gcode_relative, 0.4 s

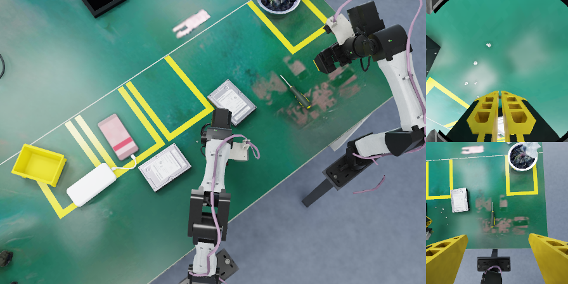R 270 -353 300, 46 2 -89, -1 -100 -3, 94. L 283 53 50, 9 -2 -100, -81 58 -9, 4. Camera -20 297 1413, 24 -18 -95, -60 -80 0

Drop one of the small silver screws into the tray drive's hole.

T2 G91 G1 X4.5 Y6.0 Z11.2 A-5.8 B-6.1 C13.4 S0.0
